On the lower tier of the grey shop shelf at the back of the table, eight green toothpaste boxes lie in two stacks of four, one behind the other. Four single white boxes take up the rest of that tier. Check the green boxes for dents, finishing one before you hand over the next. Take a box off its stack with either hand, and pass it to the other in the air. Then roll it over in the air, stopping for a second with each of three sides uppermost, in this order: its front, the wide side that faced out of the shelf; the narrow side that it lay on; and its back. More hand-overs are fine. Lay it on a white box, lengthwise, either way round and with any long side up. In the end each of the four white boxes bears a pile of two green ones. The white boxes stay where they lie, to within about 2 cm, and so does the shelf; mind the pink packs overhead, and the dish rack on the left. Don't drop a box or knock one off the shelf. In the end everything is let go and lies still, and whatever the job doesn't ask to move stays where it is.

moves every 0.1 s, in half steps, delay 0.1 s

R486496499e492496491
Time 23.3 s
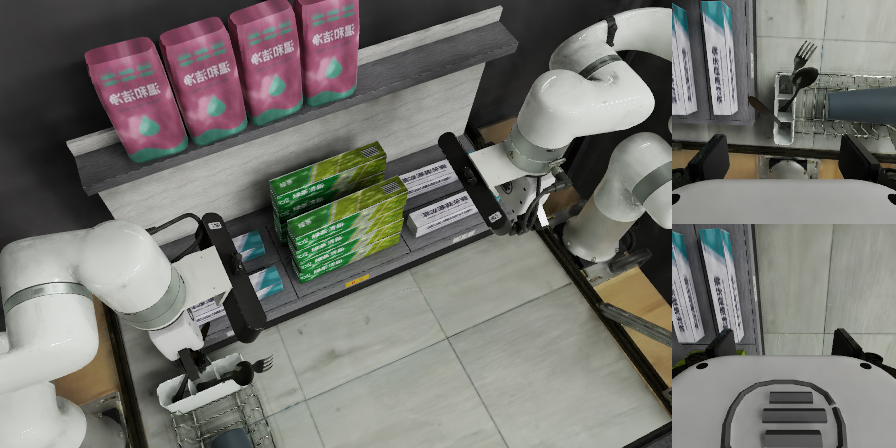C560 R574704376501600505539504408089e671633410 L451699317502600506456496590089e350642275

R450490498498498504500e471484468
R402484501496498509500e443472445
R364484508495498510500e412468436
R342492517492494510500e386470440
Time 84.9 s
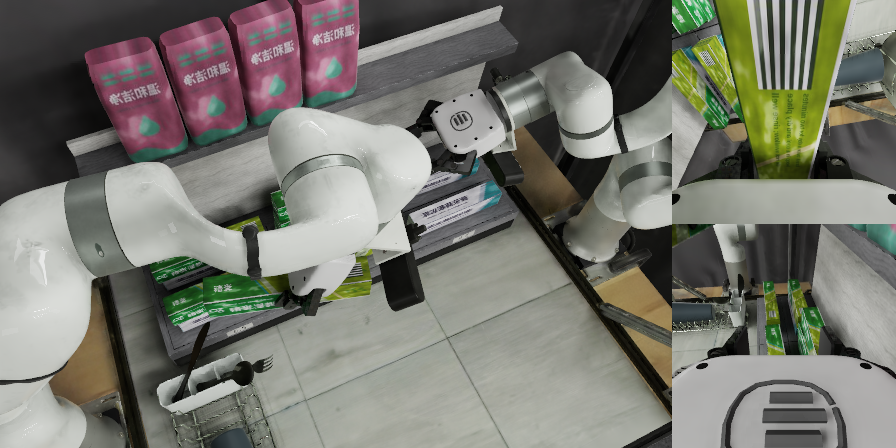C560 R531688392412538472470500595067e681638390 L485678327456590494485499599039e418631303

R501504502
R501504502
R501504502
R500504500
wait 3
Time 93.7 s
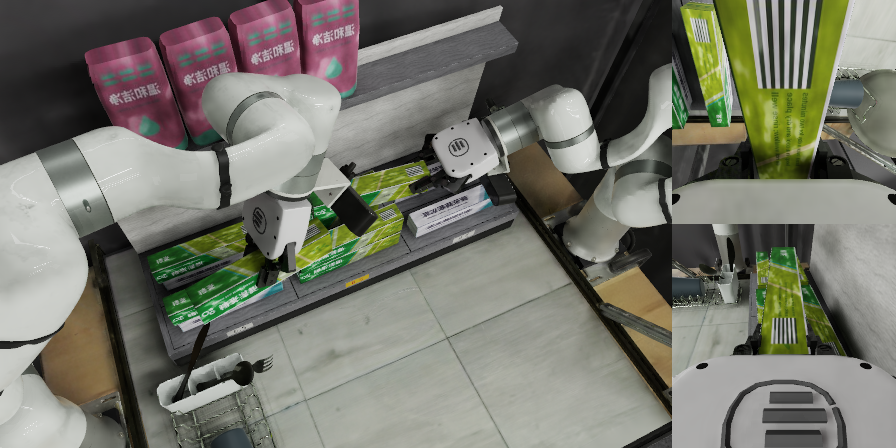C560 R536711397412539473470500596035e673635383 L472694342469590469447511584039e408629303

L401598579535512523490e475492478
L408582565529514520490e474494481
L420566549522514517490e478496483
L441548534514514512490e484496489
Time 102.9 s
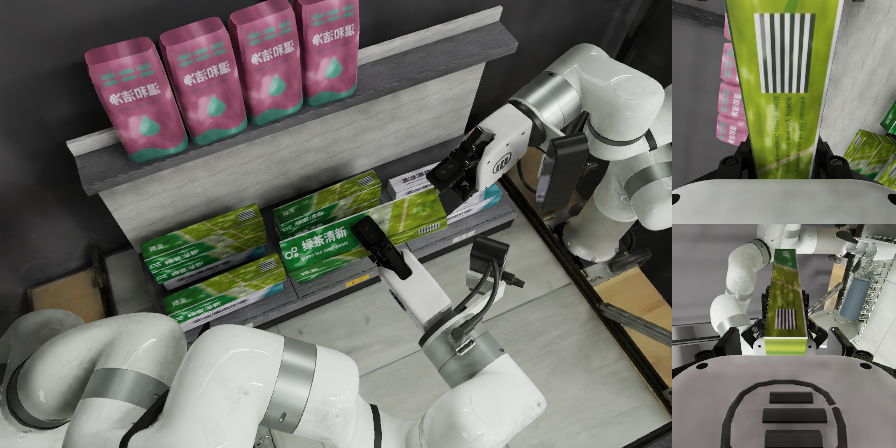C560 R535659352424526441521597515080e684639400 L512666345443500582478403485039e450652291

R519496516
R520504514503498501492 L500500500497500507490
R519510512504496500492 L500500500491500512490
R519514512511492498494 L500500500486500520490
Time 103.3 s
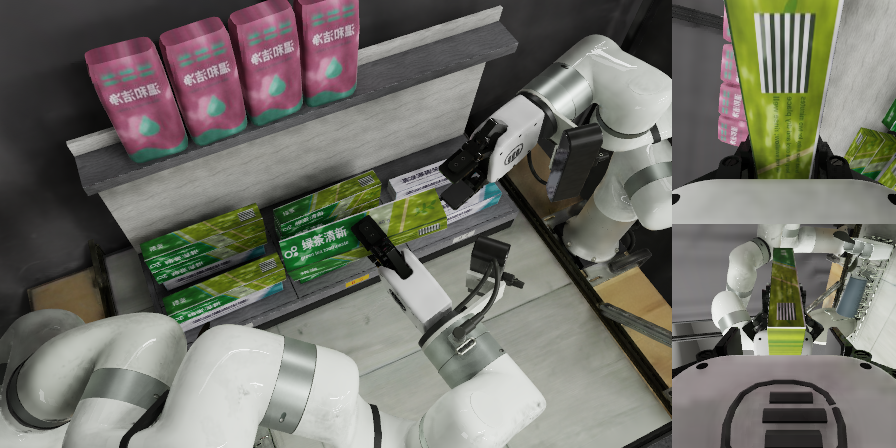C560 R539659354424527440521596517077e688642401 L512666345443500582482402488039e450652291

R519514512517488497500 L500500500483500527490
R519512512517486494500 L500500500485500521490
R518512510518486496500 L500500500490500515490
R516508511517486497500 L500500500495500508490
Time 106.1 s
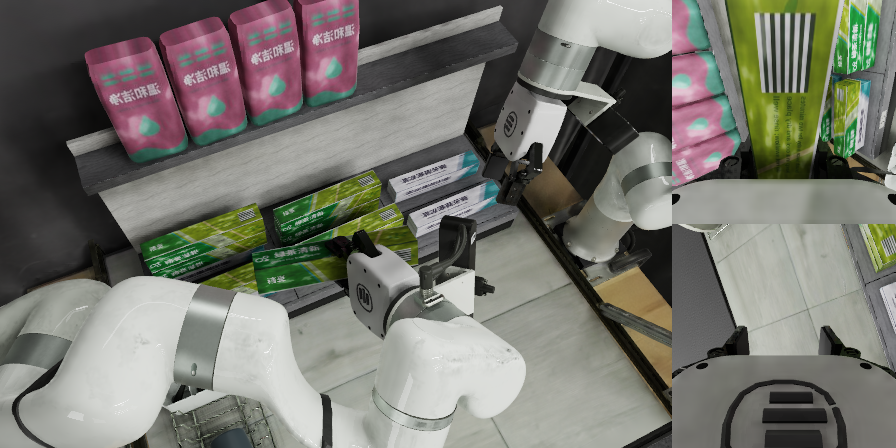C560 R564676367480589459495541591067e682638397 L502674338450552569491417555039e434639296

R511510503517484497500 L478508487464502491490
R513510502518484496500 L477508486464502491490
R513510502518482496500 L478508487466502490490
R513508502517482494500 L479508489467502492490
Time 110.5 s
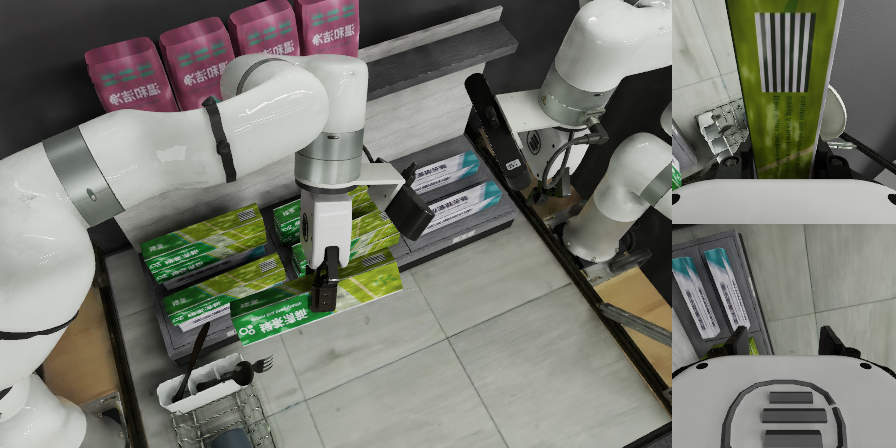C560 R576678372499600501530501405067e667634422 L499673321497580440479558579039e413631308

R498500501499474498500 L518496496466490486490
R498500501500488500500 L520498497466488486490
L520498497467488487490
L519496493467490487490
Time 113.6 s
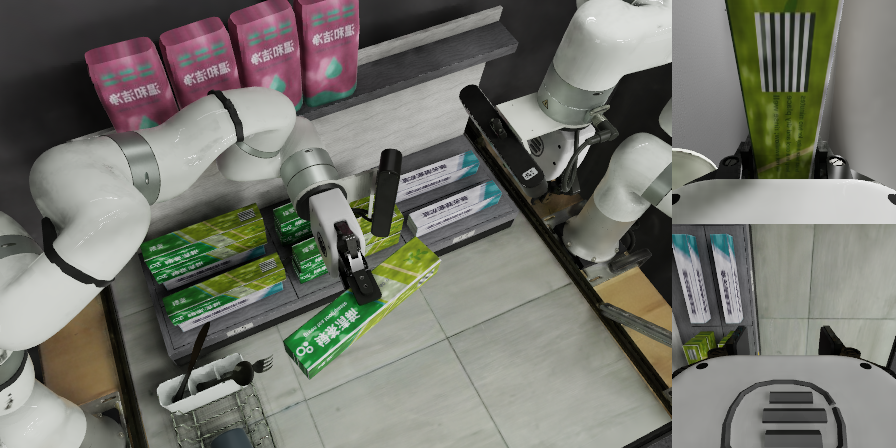C560 R576678372499600500540500408067e665634423 L513668316535503406497600502039e413633316

R491488494 L489484513527508514490
R491488494 L489486513530510519490
R491488494 L492482514530510519490
R491488494 L492482517532510518490
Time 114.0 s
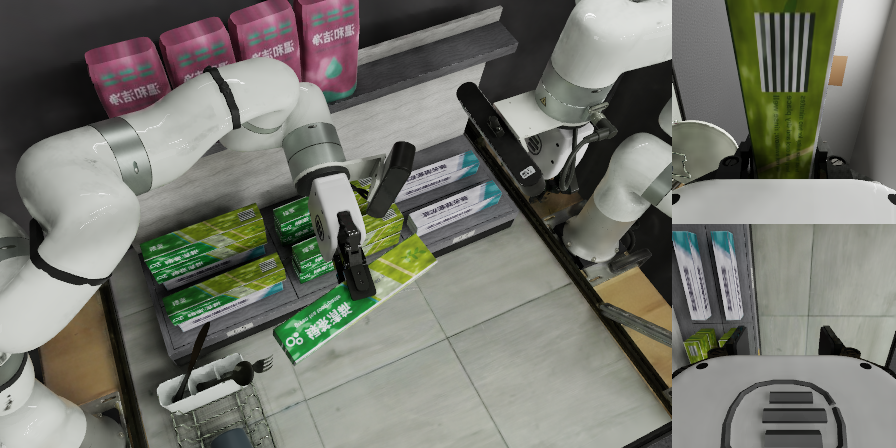C560 R574675371499600500540500408067e664633421 L511666318526527407483596523039e414633316

R490490492 L490484515532510518490
R490490492 L490484515530510519490
R495492496 L496490509527510517490
R499496498 L503494505523510512490
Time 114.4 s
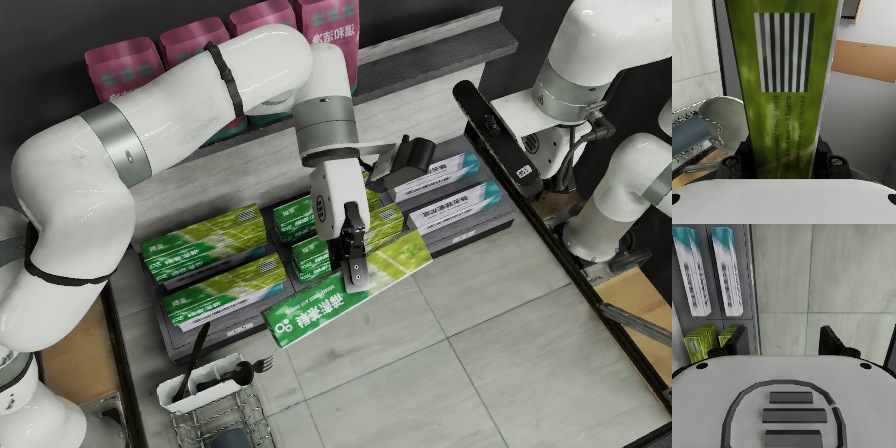C560 R572674370499600500540500408067e662632420 L508664321513550414472585545039e416635317

L503496501513506506490
L503494501
hold
hold
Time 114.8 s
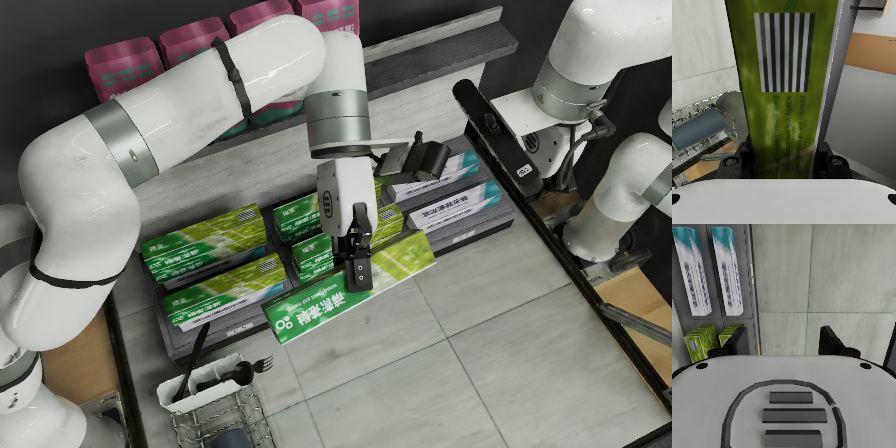C560 R572673370499600500540500408067e662632420 L509663321509555417471581551039e418636317

hold
L496508505501498502490e496498498
L489528509509496506490e492494491
L476554519519494512490e486488481
L460572527527494517490e481482472
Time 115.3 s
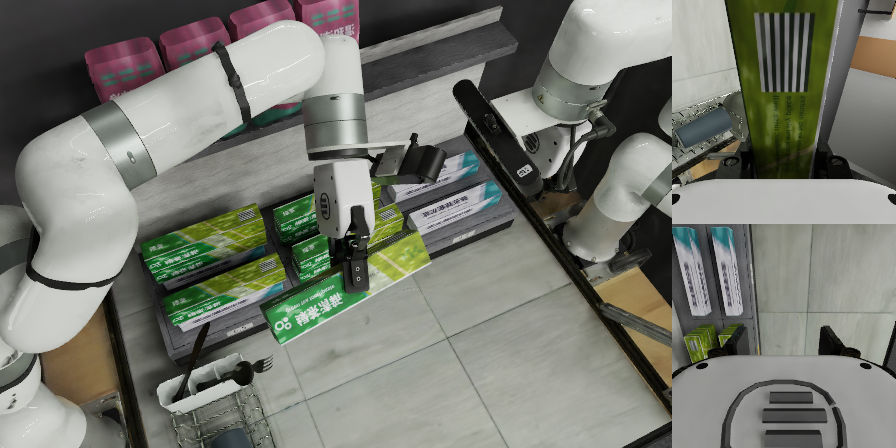C560 R572673370499600500540500408067e662632420 L507670323509562422466576556039e417634315

L443586537532494522490e474480464
L425594546538496524490e469478460
L408594553541498524490e463478455
L394588557542502526490e459480452
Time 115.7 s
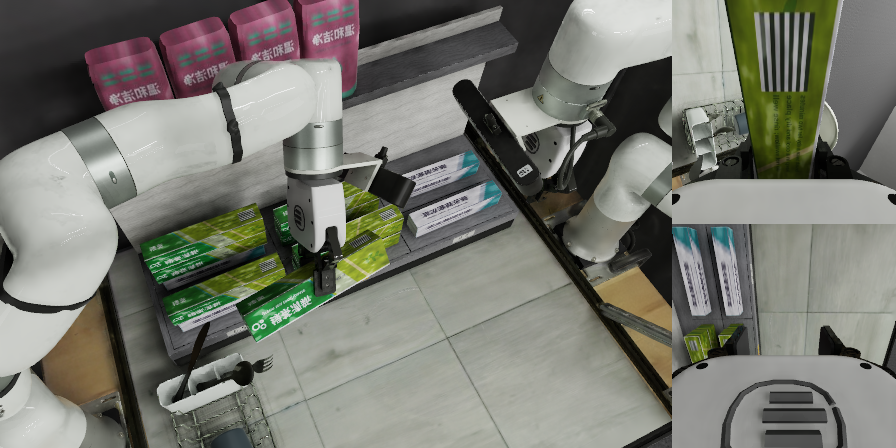C560 R572673370499600500540500408067e662632420 L494687332500580440454554571039e412631309

L386580562542504526490e456482454
L386566560540506523490e454484455
L390554553536510520490e454488455
L399542545530512519490e458492462
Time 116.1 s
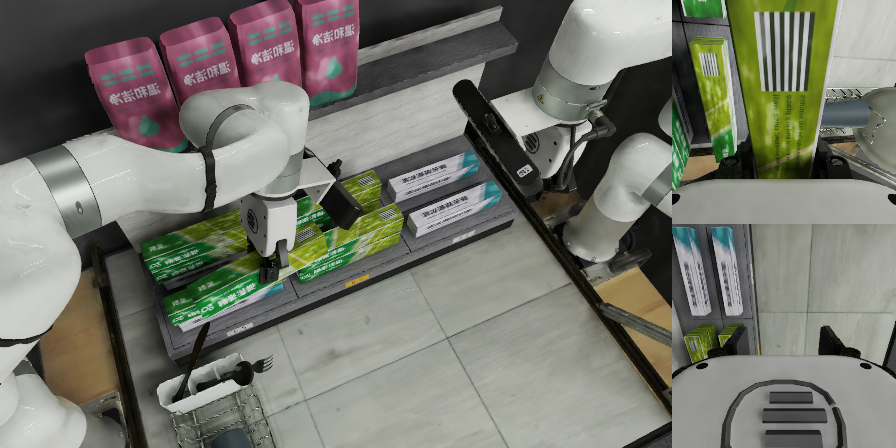C560 R572673370499600500540500408067e662632420 L468704348480594472452516586039e403627299

L417532536524512516490e465494470
L438522526516510511490e472496477
L463512513509506506490e482498485
L484504505e491500494
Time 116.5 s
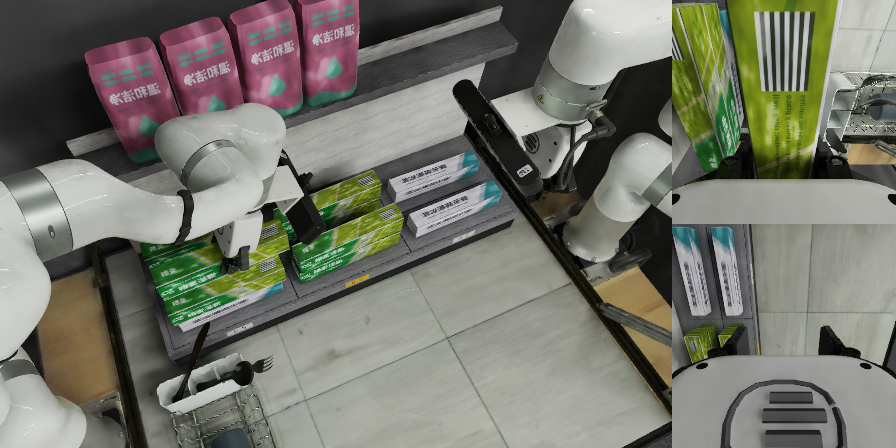C560 R572673370499600500540500408067e662632420 L456708354471595486457501590039e397626294

hold
hold
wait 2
L498512501
L496524500
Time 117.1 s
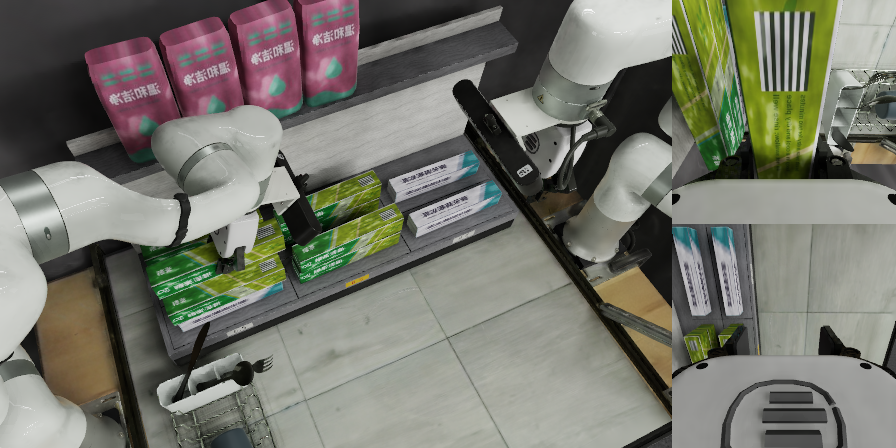C560 R572673370499600500540500408067e662632420 L455709355471595487458499591039e397626294

L495530499
L493530500
L494528501
L493528500
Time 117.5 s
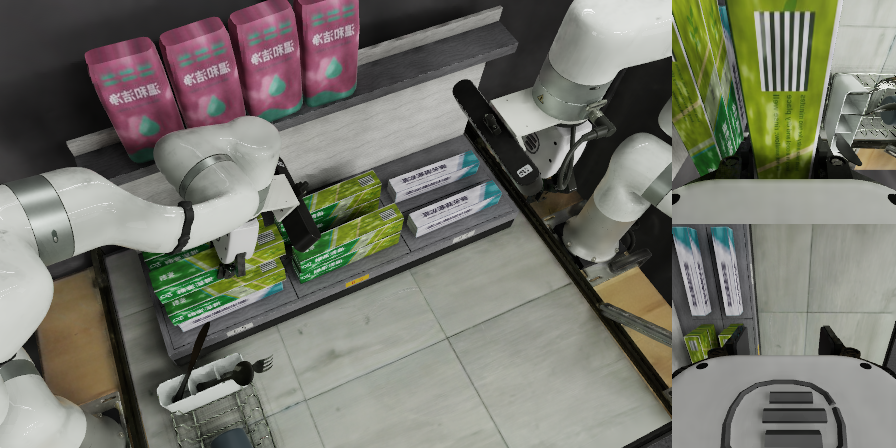C560 R572673370499600500540500408067e662632420 L454715355471595487458499591039e397626294

L493530500
L493530500
L494530501
L494530501
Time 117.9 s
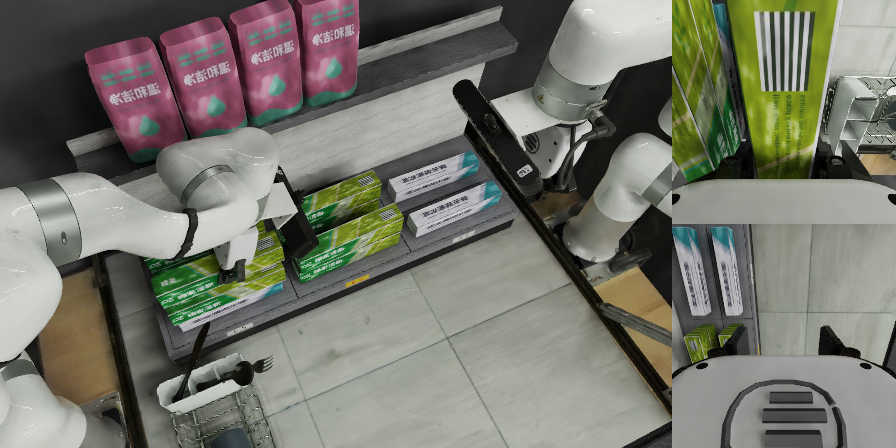C560 R572673370499600500540500408067e662632420 L453721355471595487458499591039e398627295

L495530499
L496528500
L497524499
L497520499
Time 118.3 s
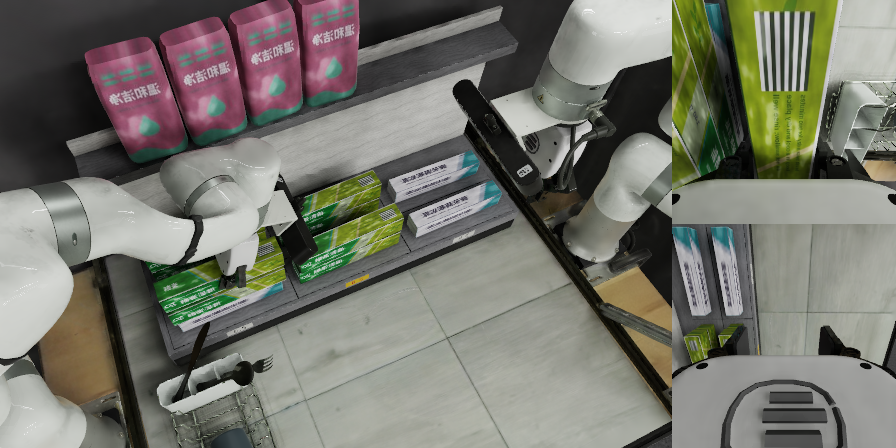C560 R572673370499600500540500408067e662632420 L453726355470595487458500591039e399627296

L497514499
L497510499
L498506501500498500529
L498504501500498500529
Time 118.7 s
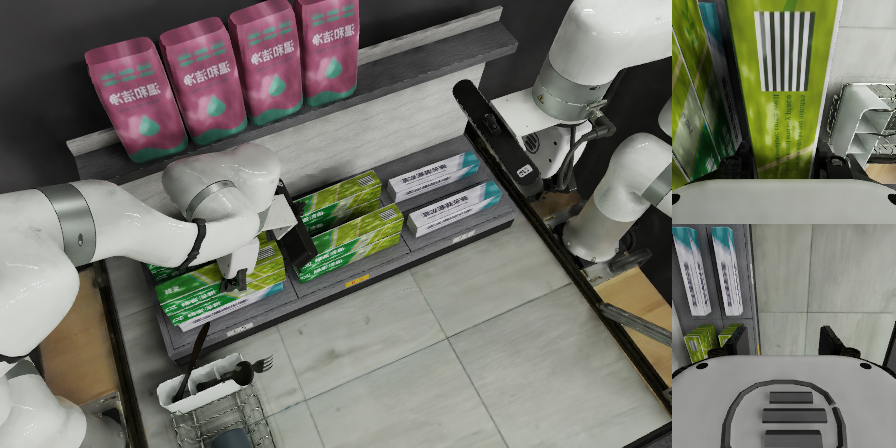C560 R572673370499600500540500408067e662632420 L453728355470595487458500591044e399627296

L500502500500500500523
L499502498498500501507
hold
hold
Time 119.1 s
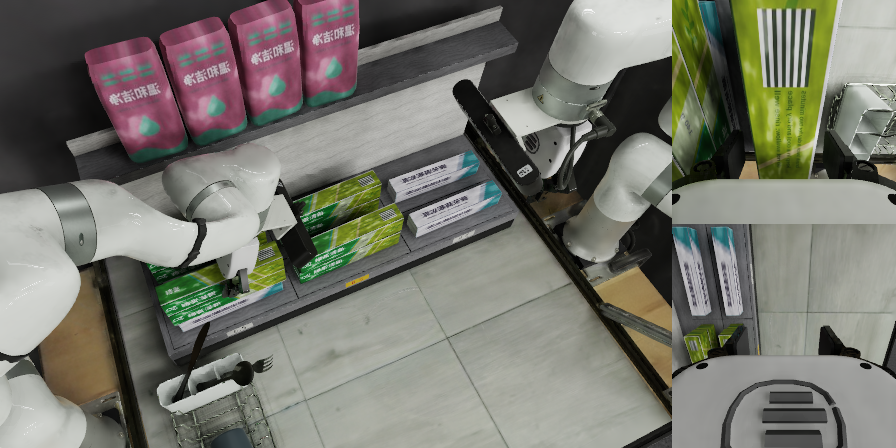C560 R572673370499600500540500408067e662632420 L453729355470594486458500591067e399627296

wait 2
L500482500
L500464500
L515438505
L526422505
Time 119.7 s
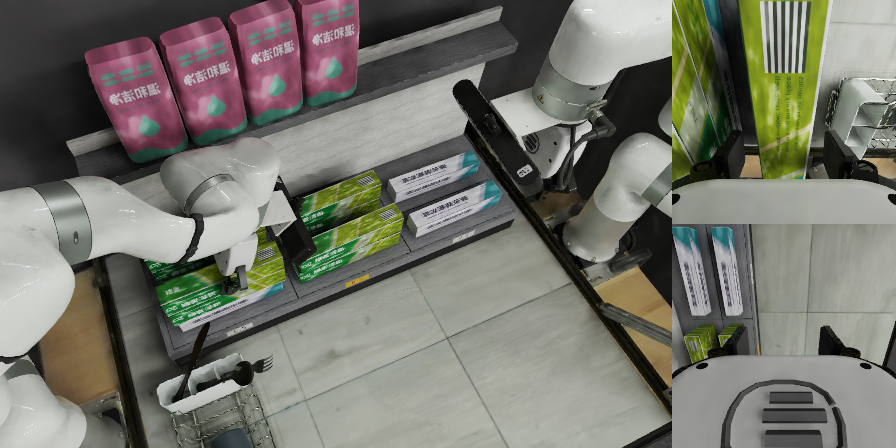C560 R572673370499600500540500408067e662632420 L452724355469594485457500590067e399627296

L534428505
L530444503
L520464502
L514474501
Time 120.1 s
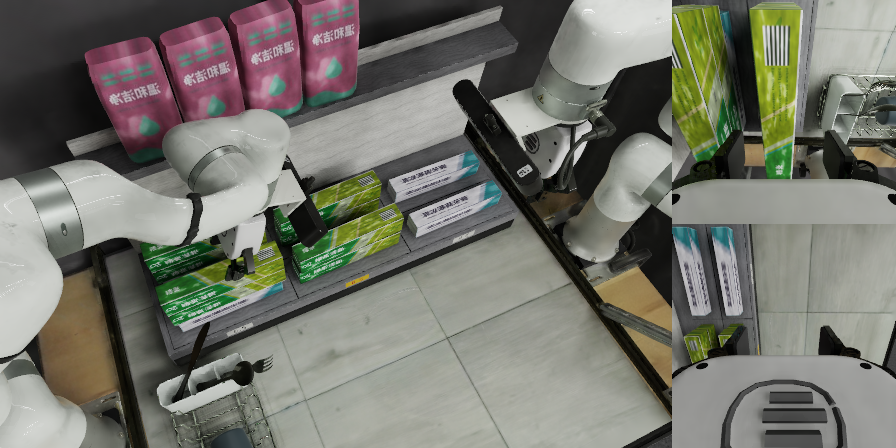C560 R572673370499600500540500408067e662632420 L458710356470594486458500591067e399627296

L507488500
L504496500
hold
hold
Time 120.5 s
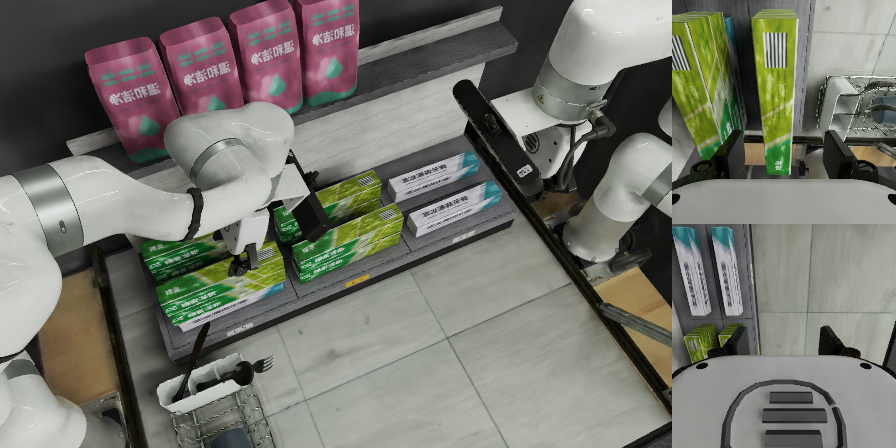C560 R572673370499600500540500408067e662632420 L459708356470594486458500591067e401627297

hold
L518510510502500496500e506502506
L563534534506500487500e529506525
L611562559510500478500e554512547
L640580572514500473500e571522560
L643584570514498473500e573530563
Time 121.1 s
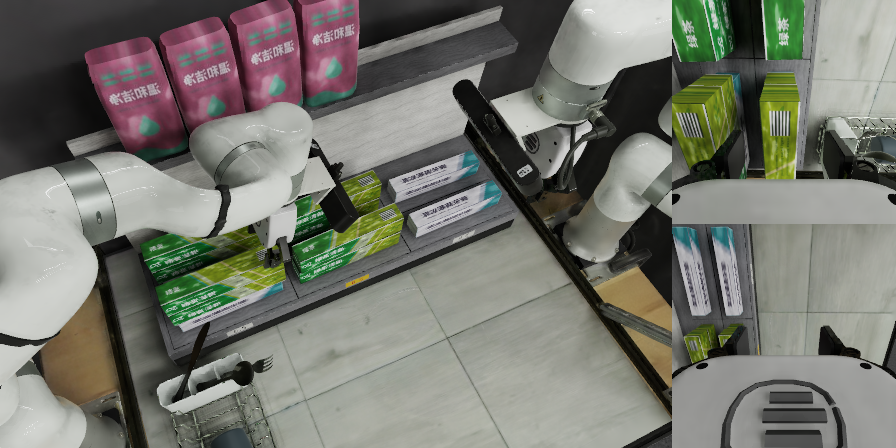C560 R572673370499600500540500408067e662632420 L480719367486599495457499590067e408629304

L619574557510498478500e564530555
L576552536505498485500e543524537
L529522513e518510515
L504504502
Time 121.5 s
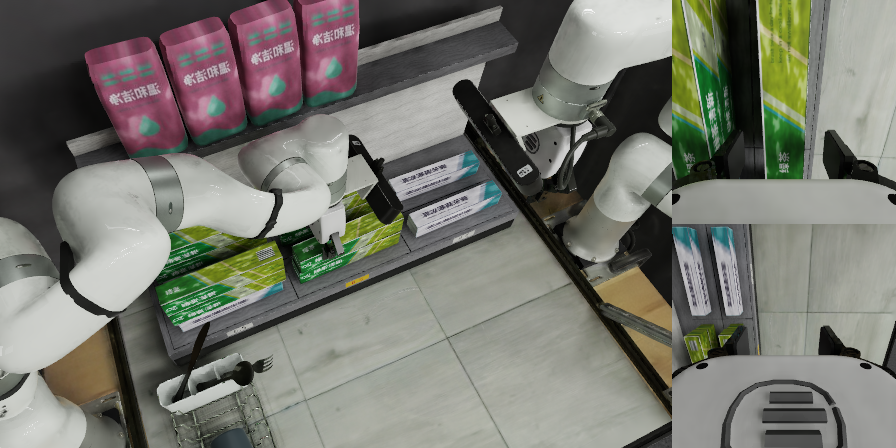C560 R572673370499600500540500408067e662632420 L497730375498600499456500590067e418633312

hold
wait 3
L498512501
L500524500
L497530499
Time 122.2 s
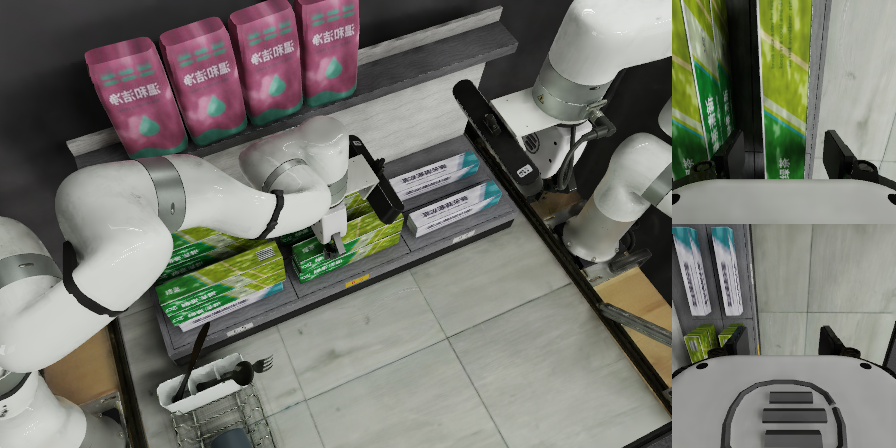C560 R572673370499600500540500408067e662632420 L497732375498600500456500590067e418634312

L497530499
L497530499
L497532499
L497520499498502501460
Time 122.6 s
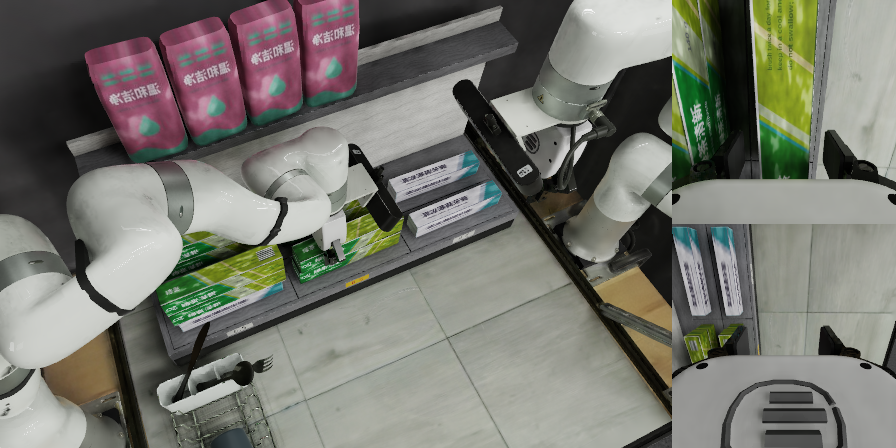C560 R572673370499600500540500408067e662632420 L497737375498600500456500590067e419634313

L497508499498502501460
L500500500500500500470
L500500500500500500488
L500500500500500500491
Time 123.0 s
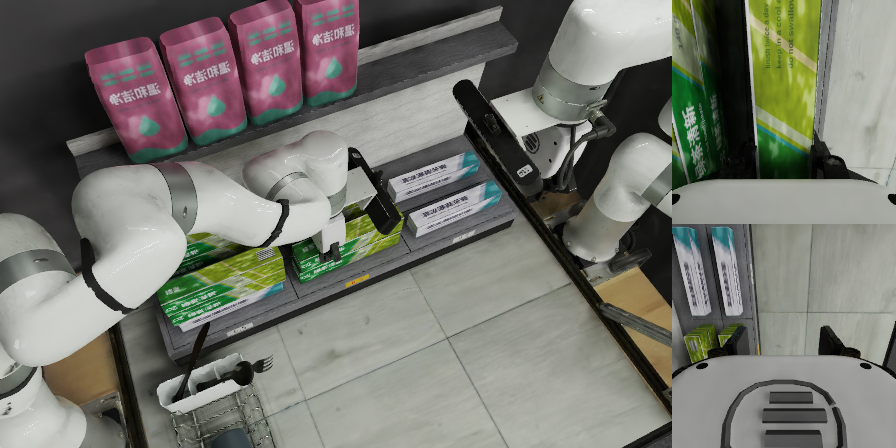C560 R572673370499600500540500408067e662632420 L497739375498600499456500590035e420635313

L500500500500500500492
L500500500500500500492
R487490494502498503500 L501482495
R476480487503498505500 L504466491
R463466478508498509500 L517446473
R452456475513496513500 L525434457
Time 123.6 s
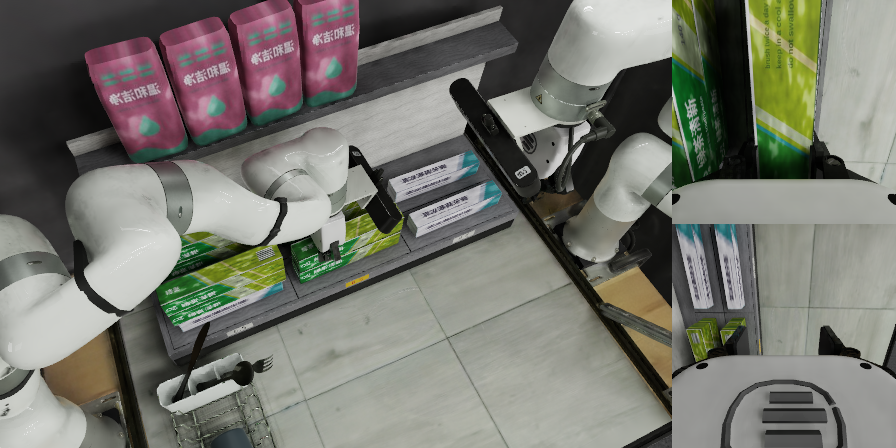C560 R568670368496600504541505409067e658630416 L497733373497600498456500590035e418634311

R443446467513494518500 L532418441
R436442464513494518500 L533410435
R454464474513494518500 L527432456499498494490
R472486484514496519500 L517460478495496491490
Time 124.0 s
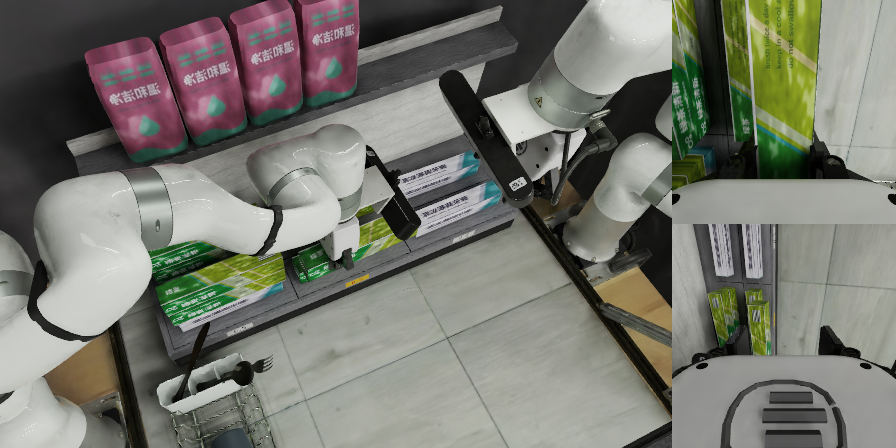C560 R557661363484598512543518412067e652628410 L502719361498600498456501590035e415631307

R482502490515496517522 L503476489491490489490
R484510489515494517522 L506476487488486484490
R482516490515494517516 L504474488484484482490
R484518489515494517500 L502476487482484483490
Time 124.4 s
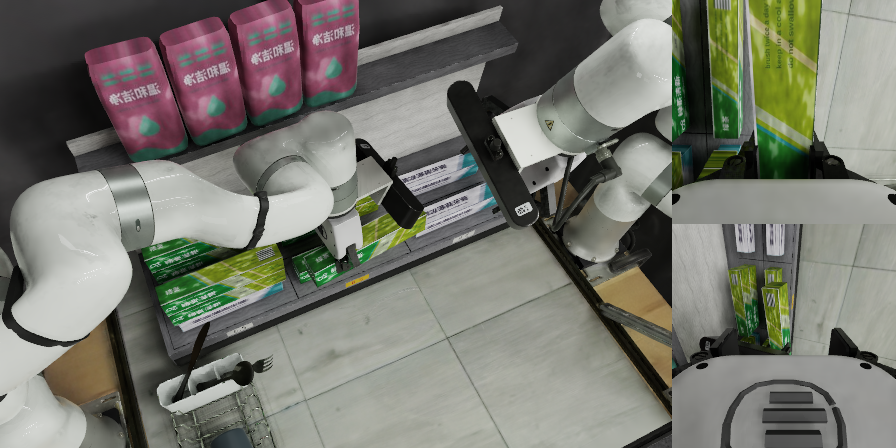C560 R552660360470593522542533416086e652628409 L505714357508599489450513585034e412630305

R482518490515494517500 L503476489484484482490
R483518492515494517500 L504476488483484480490
R483518492514496515500 L502476487481484481490
R482520490514496515500 L500476488481484481490
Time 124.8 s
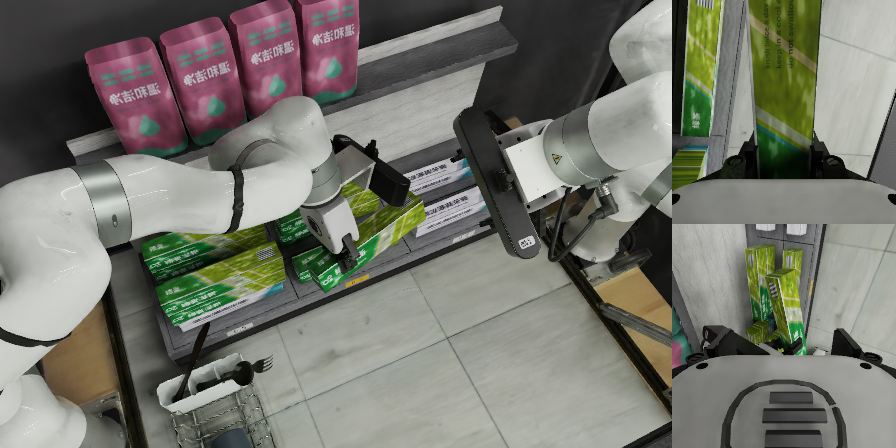C560 R547664358456584531540549423088e653628408 L506708353526594476443535574034e407628302

R482520490515494517500 L502476487483484480490
R483520492517494516500 L502476487483482480490
R483520492517496516500 L502476487482482483490
R482520490515496517500 L500478488482484483490
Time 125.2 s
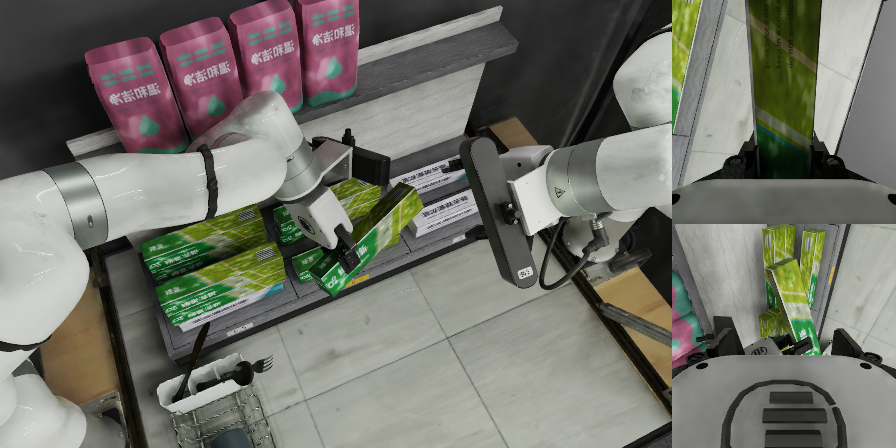C560 R543666356444574538535562430088e653628407 L507703350543585468441553561034e402627299

R481520488517494516500 L502478487483484480490
R482520490517494516500 L500478488481482481490
R482522490514494515500 L501478486481484481490
R482520490514494515500 L502478487481484481490
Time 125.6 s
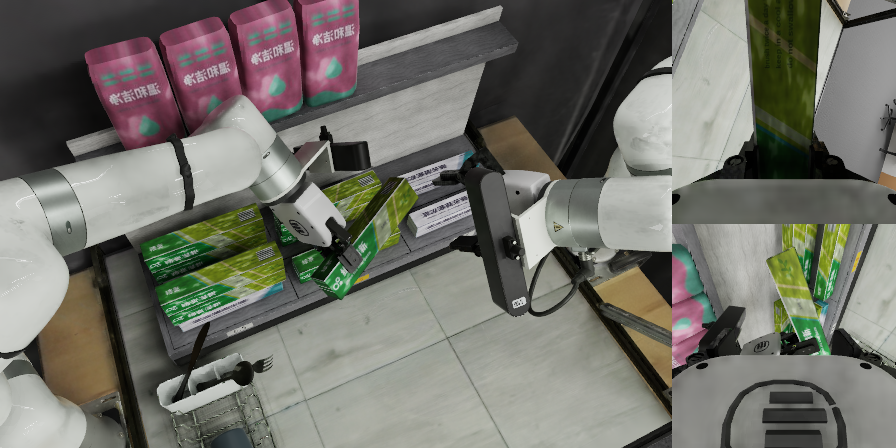C560 R539669354434563542529573438088e653627405 L509699347557574464443567547034e399627296

R483520492517496516500 L501478486482484483490
R482520490517496516500 L500478488482484483490
R482520490514494515500 L501476486481484481490
R482520490514494515500 L502478487483482480490
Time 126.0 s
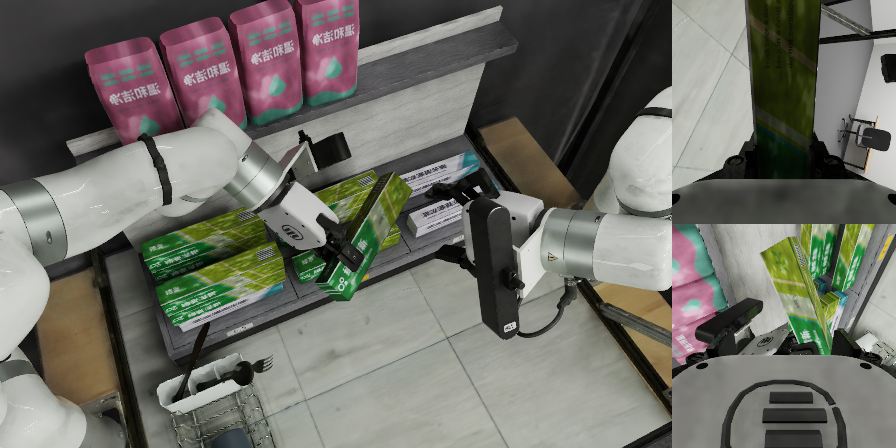C560 R534672351424547546520583448088e650627402 L510693344573557462450582528034e394626292

R482520490517496516500 L502478485483484480490
R482522490517496516500 L501478483481484481490
R482522490515494517500 L501478486482484483490
R480520491515494517500 L500478484482484483490
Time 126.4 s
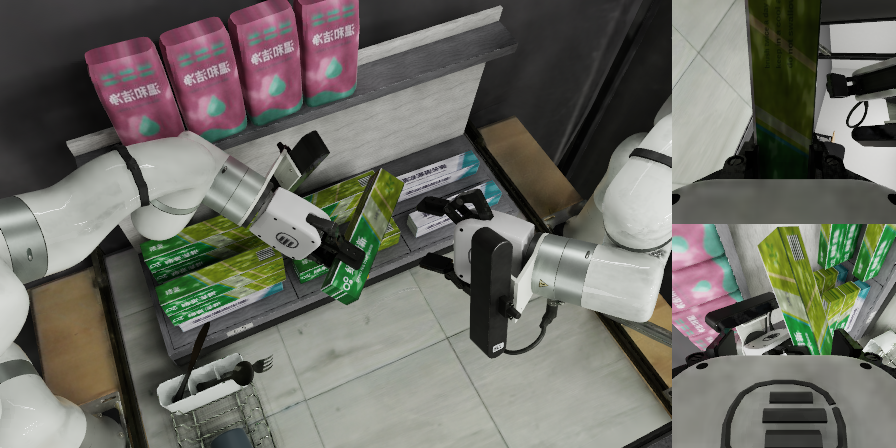C560 R530675349417531547510590458088e647627398 L511687341585540466461591510034e389627288

R482522490516496514500 L502478485481484481490
R482522490516496514500 L502480485481484481490
R481520488517494516500 L501480483481484481490
R482520490517494516500 L501478483481486481490
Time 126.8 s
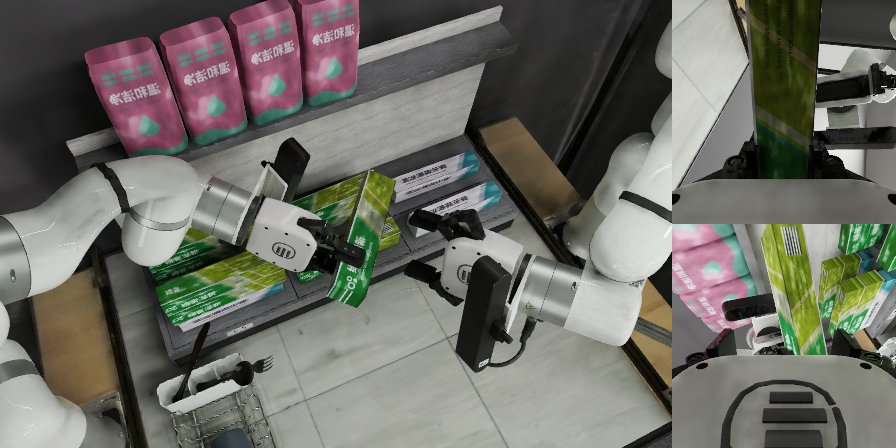C560 R526677347413516547500595468088e642626395 L512683339593525472473596495034e385627284

R485518490514496515484 L504480484483486484490
R486514492513496513484 L507480484485486483490
R490506495510496508489 L512480481490492487490
R495502499506498506500 L514486484491496494490
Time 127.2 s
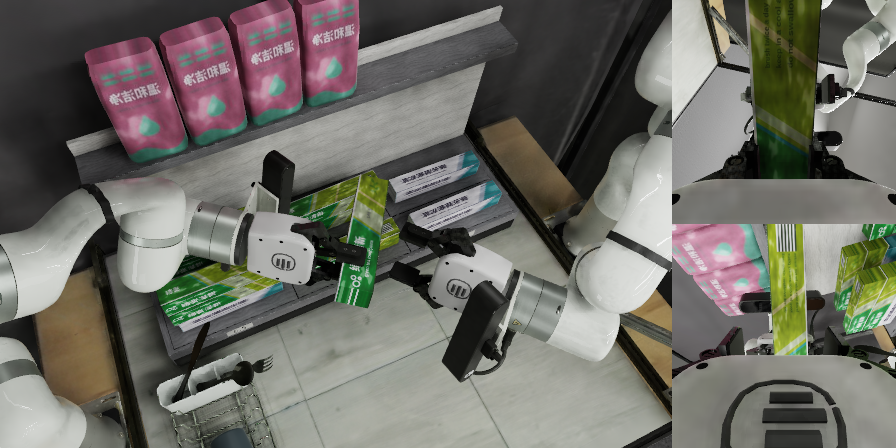C560 R523679345411502545491597477074e637627391 L513678336598509480487597481034e382628282

R497498499 L511488491
R497488499 L526480484
R498470501 L545466477
R500466500 L546462472
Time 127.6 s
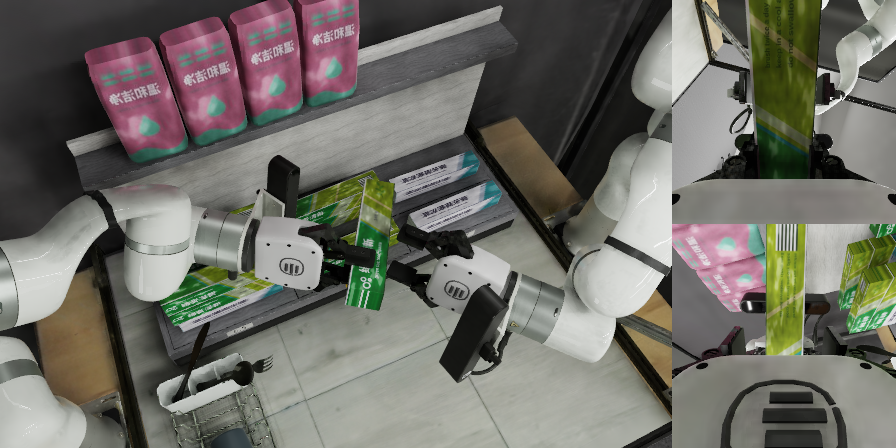C560 R522678345410500544489597479073e636627391 L517675333598507482489597477034e382628282

R501472502 L537470480
R499484503 L520482490
R498492501 L508492493
R498498501500500500460
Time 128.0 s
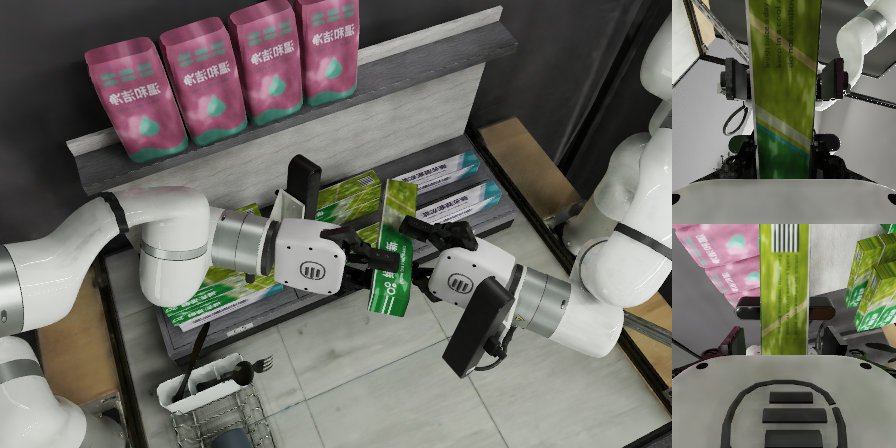C560 R522673345410499544489597478073e639627392 L524671330598507481489597478035e383627282

R499500503500500500460
R499500503500500500463
R501500502500500500482
R501498502500502500488
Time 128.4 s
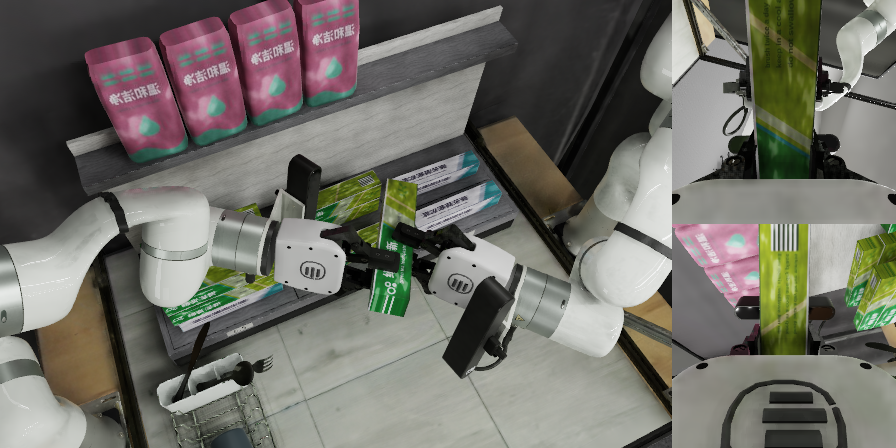C560 R522673345410500544489597478039e639627392 L524670330598507481489597478035e383627282

R498498501500502500488
R500500500500500500488
hold
hold
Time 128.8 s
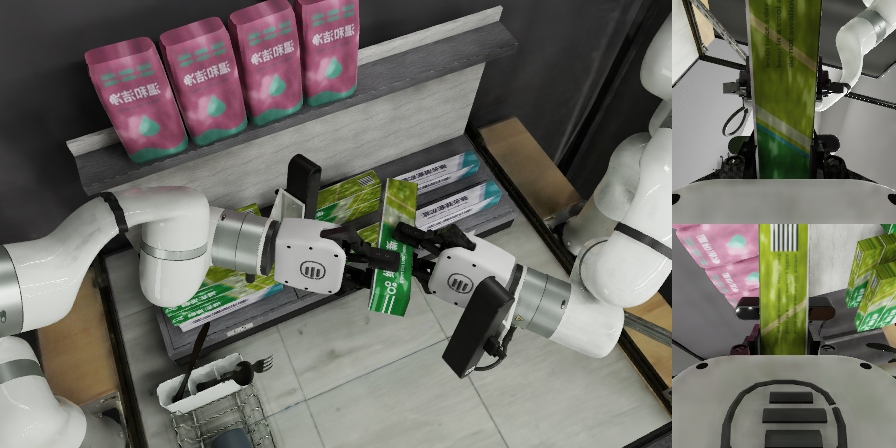C560 R522673345410500544489597478039e638627392 L524670330598507481489597478035e383627282

hold
hold
L500500500500500500540
L500500500500500500540
L488500503500498500538
